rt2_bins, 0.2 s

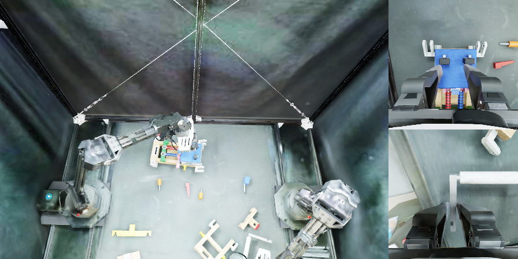R -254 -246 56, 4 7 -100, 96 -28 2, 10. L 240 -1 138, -9 -28 -96, -99 8 7, 35. Camera -215 28 1236, 44 -2 -90, 1 -100 3

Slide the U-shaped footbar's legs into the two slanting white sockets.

0 137 139 129 135 122 129 255 118 129 126 127 140 128 106
